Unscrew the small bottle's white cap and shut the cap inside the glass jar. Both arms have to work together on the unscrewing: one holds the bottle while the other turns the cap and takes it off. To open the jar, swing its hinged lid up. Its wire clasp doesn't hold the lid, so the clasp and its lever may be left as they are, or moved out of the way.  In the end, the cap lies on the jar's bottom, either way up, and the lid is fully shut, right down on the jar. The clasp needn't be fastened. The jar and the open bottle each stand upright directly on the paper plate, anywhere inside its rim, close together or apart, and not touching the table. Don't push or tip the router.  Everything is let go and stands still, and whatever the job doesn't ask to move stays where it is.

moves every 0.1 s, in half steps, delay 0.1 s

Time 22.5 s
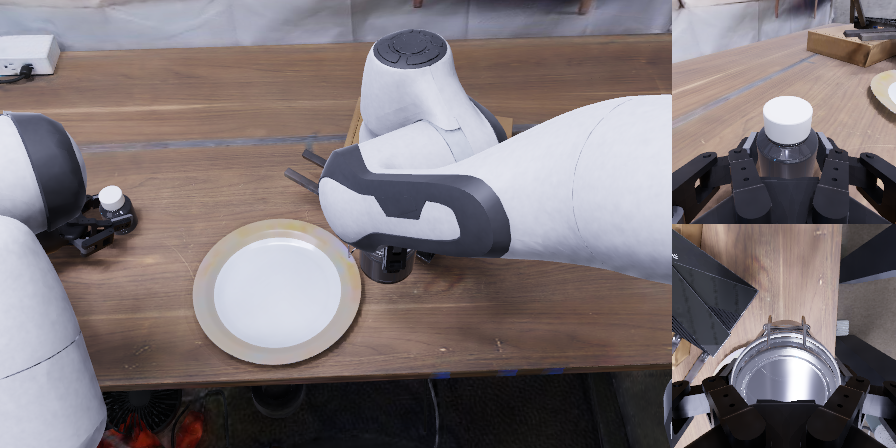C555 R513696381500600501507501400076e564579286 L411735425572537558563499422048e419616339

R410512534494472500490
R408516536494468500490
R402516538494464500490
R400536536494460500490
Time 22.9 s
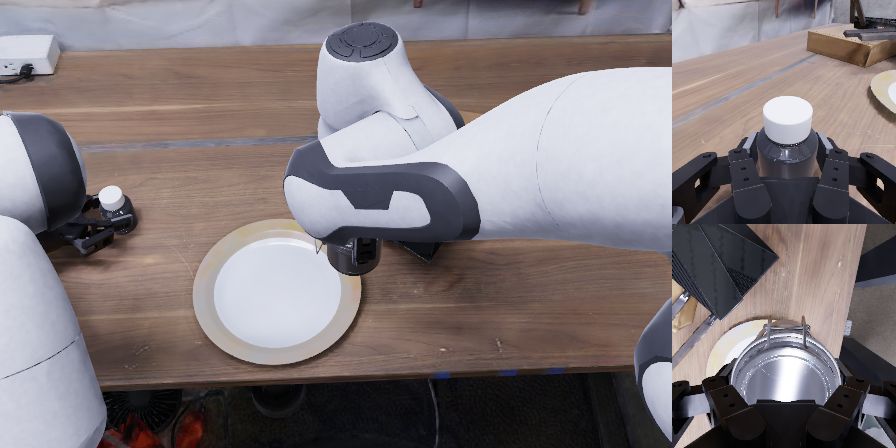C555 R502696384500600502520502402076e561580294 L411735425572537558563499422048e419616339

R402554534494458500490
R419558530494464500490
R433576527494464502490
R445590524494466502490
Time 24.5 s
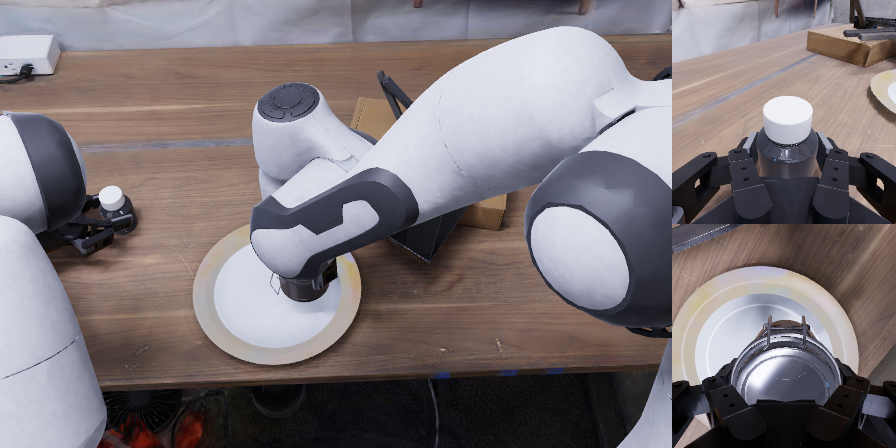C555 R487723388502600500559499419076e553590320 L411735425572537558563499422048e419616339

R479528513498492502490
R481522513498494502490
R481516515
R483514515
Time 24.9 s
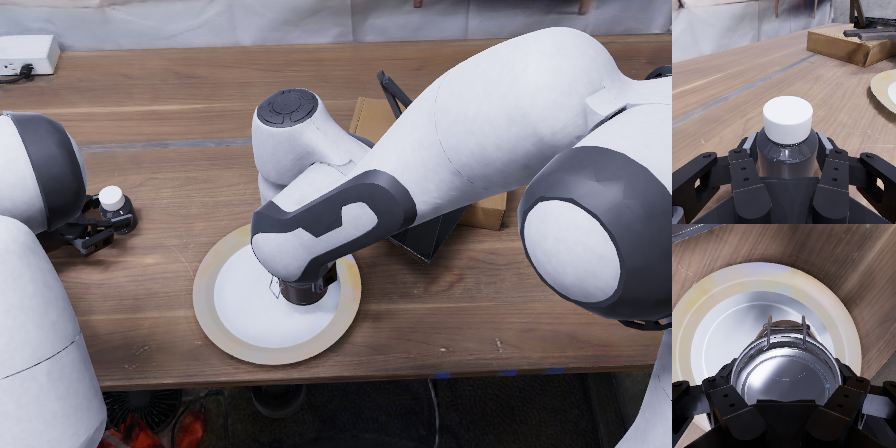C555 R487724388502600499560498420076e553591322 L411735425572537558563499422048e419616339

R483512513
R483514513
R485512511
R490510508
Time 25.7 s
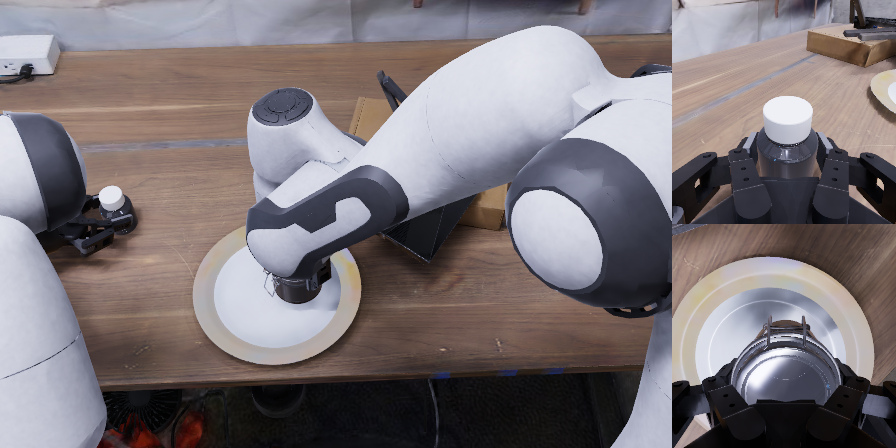C555 R484727390501600498561498421076e552593325 L411735425572537558563499422048e419616339

R502496496
R502496496
R502496496
R504496498
R504496498
R504496498
R504496498
R504512498
R504528500
R504534500
R500540498
R496540498
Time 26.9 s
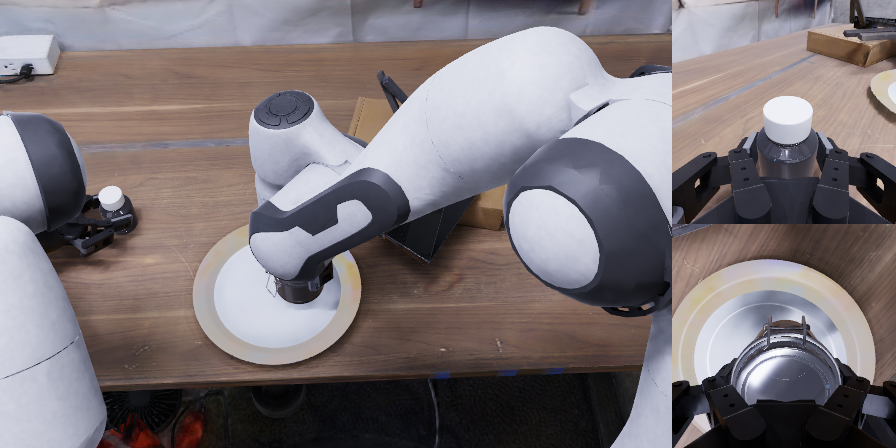C555 R485728390501600499562499422076e551594325 L411735425572537558563499422048e419616339

R494538498
R494530498
R494522500
R494516500
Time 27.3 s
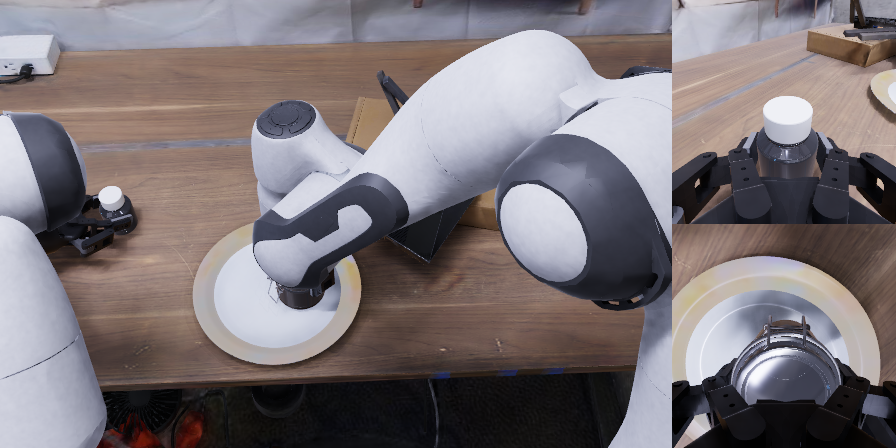C555 R485732390501600499563498422076e551595327 L411735425572537558563499422048e419616339

R494514500
R492512500500504502514
R494512500500504502509
R494512500500504500509
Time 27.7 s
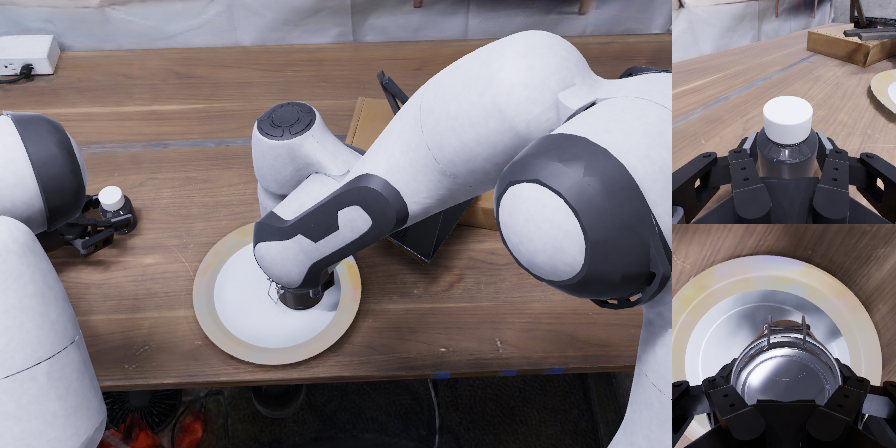C555 R485732390501600499563499422078e551595327 L411735425572537558563499422048e419616339

R496510500
R496506500
R498502502
R498500504
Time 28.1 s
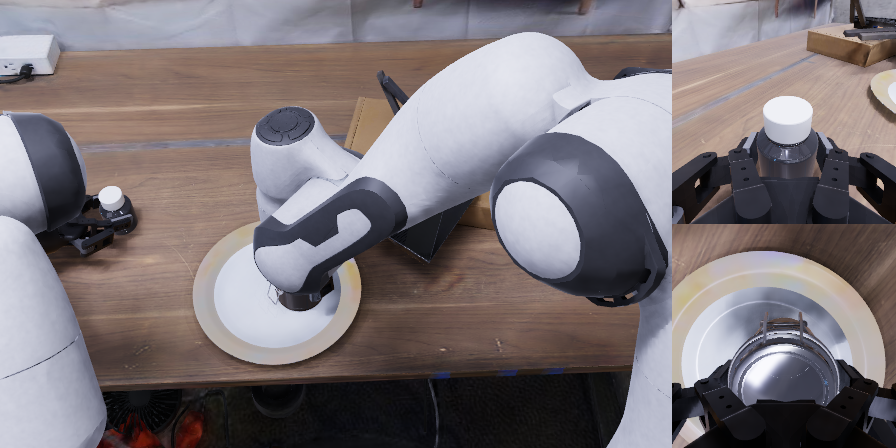C555 R485733389501600499561498421085e550596328 L411735425572537558563499422048e419616339

R500498504
hold
hold
hold
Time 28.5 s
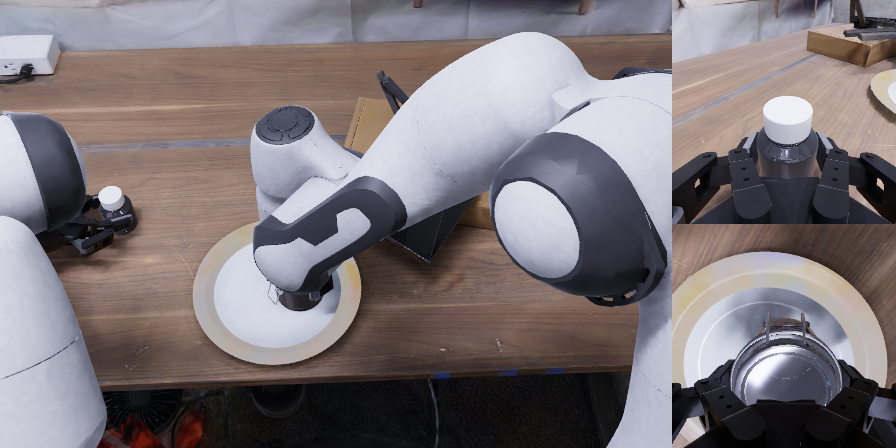C555 R485733390501600499561499421085e550596328 L411735425572537558563499422048e419616339

R502486500509498488500
R502474500517500477500
R502466500526500467500
R504458496528500459500
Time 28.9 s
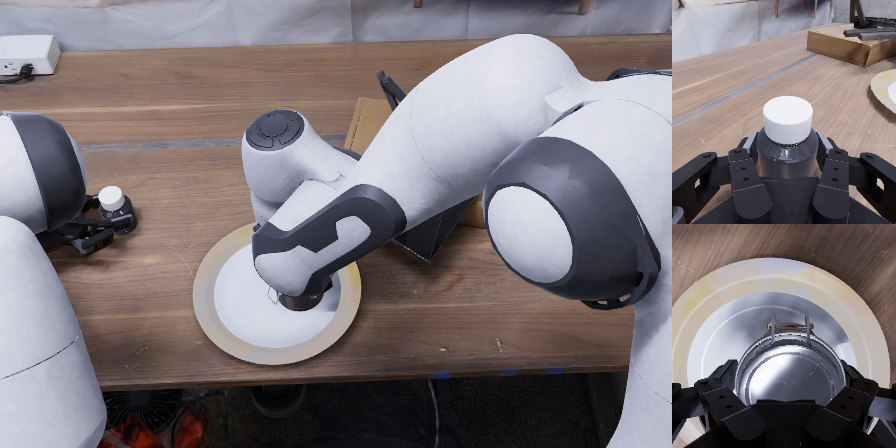C555 R485733391506600504562499421085e548596327 L411735425572537558563499422048e419616339

R508454496532502457500
R512452499532502455500
R516454501534504455500
R518456503534504457500
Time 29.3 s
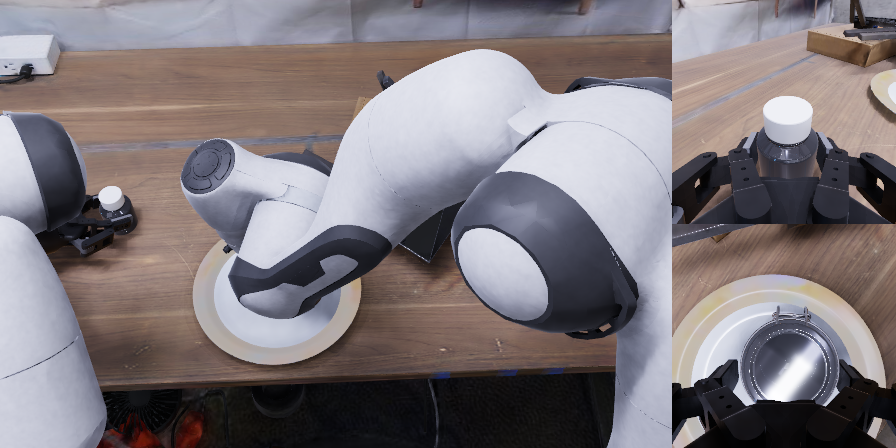C555 R484729391527594520562499422085e542596322 L411735425572537558563499422048e419616339

R516460505532504459500
R514466505528502463500
R512476505521502469500
R510484504517502477500
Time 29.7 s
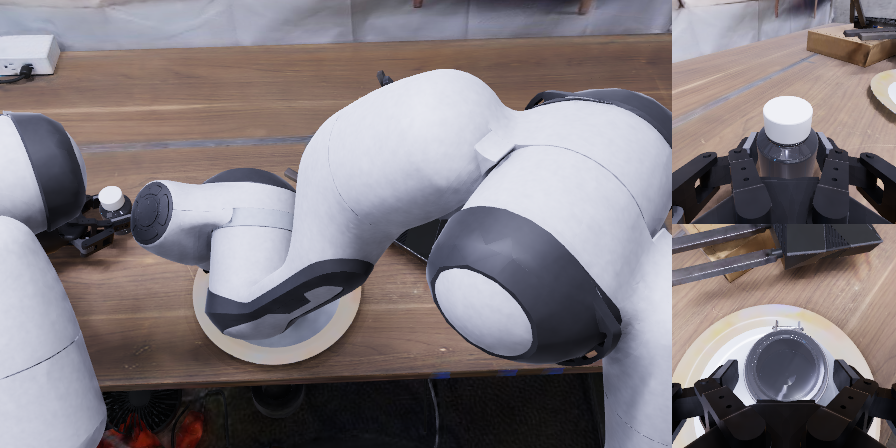C555 R485723391545582536562500422085e536596318 L411735425572537558563499422048e419616339

R510492504509504484500
R512496505504504490500
R512496505500504494500
R510496502500502494500
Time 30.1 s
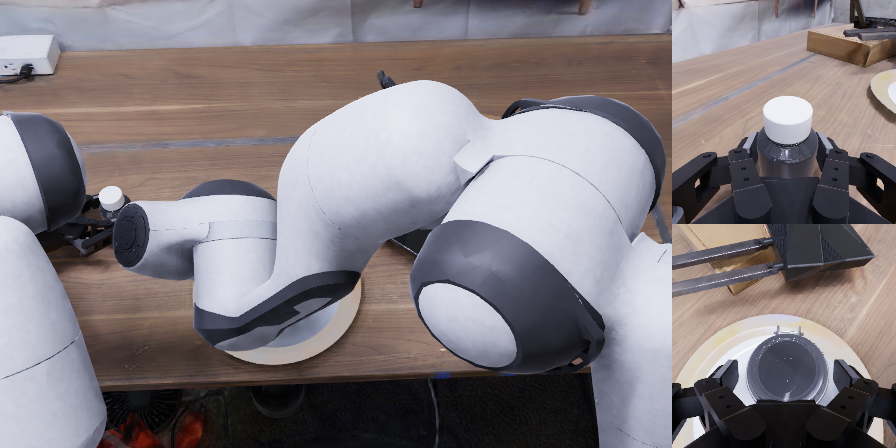C555 R485723391549578539562500421085e534597318 L411735425572537558563499422048e419616339

R510496500
R506496496
R504498496500500498460
R500498496500500498460
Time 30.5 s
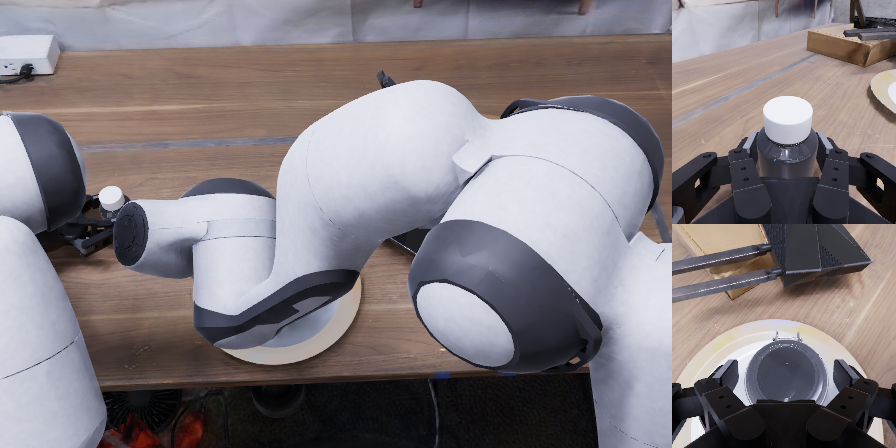C555 R486722392551577539561499421082e533598318 L411735425572537558563499422048e419616339

R500500498500500500460
R500500498498500500460
R500502498498500500460
R500500498498500500460
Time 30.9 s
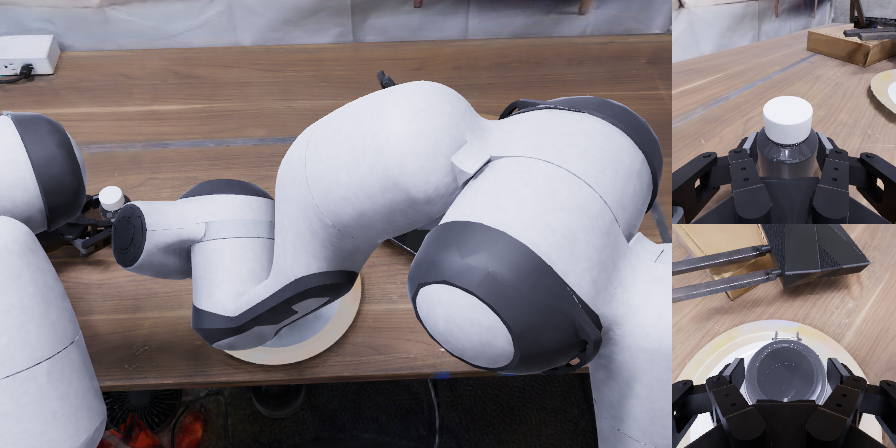C555 R486722391552576539561499421073e533598318 L411735425572537558563499422048e419616339

R500500498
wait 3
R502498500496500506490
R502496500492500510490
R504492502485500519490
R506488502477500529490
R506486502472500537490
R510482498470498541490
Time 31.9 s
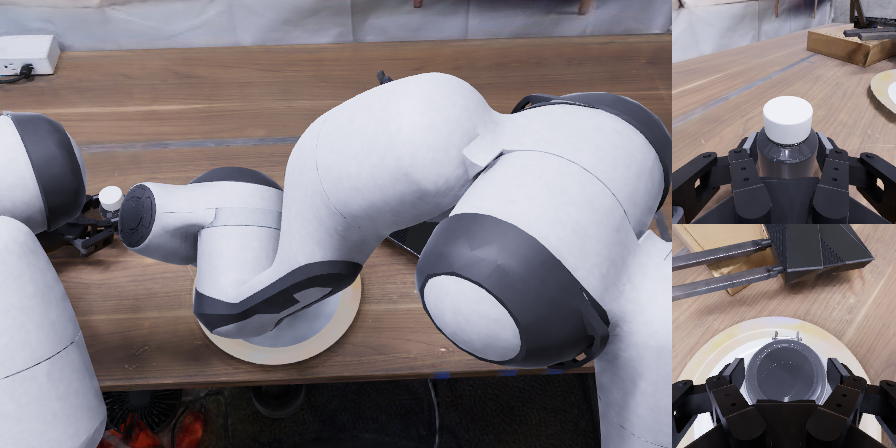C555 R486722393545583532560498420073e537596319 L411735425572537558563499422048e419616339

R512482495474498539490
R512482491478498535490
R511486486485498523490
R509488484491498516490
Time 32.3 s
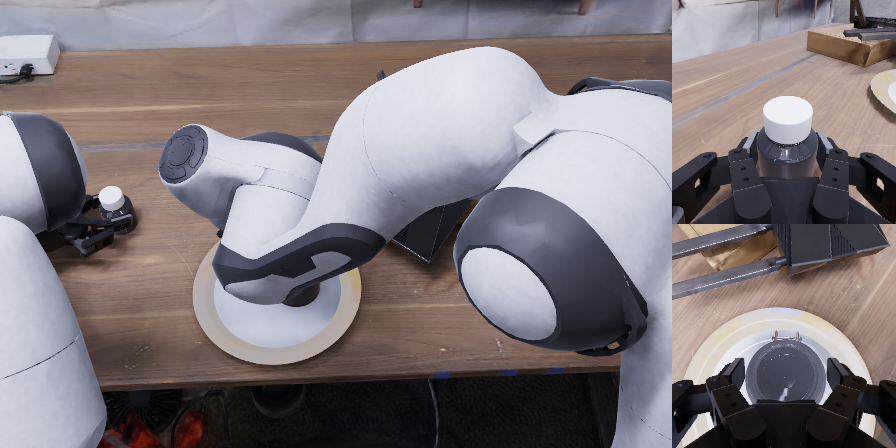C555 R487720395533592522560497420073e542594319 L411735425572537558563499422048e419616339

R505490482496498510490
R503492482498498508490
R503494484498498508490
R505494486498498508490
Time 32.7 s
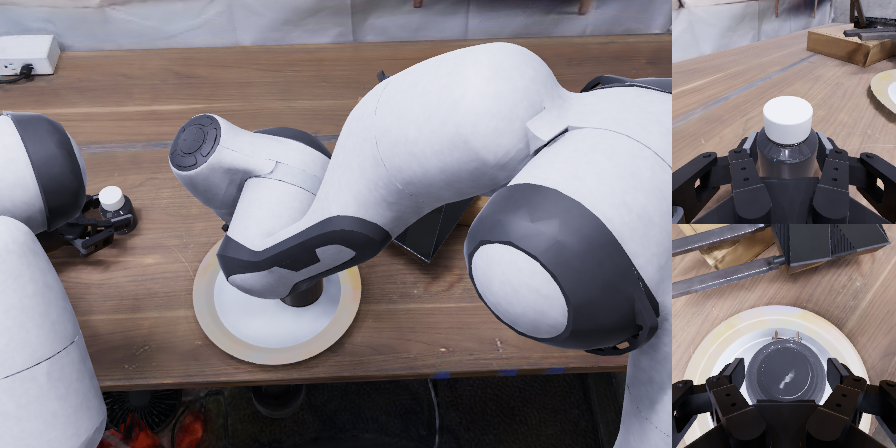C555 R487720394531593520561497420073e544593319 L411735425572537558563499422048e419616339

R507494488500498506490
R506494492
R504494496
R500496498
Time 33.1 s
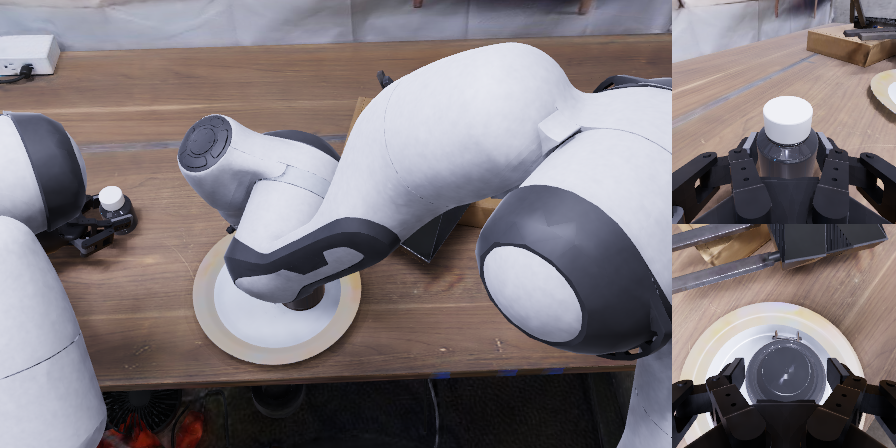C555 R488719392528594520561499421073e545591317 L411735425572537558563499422048e419616339

hold
R498500504
R498502504
R498502504
R498502504
R498502504
R498502504
R498502504
R498502504
R500500506494500508490
R502496508487500515490
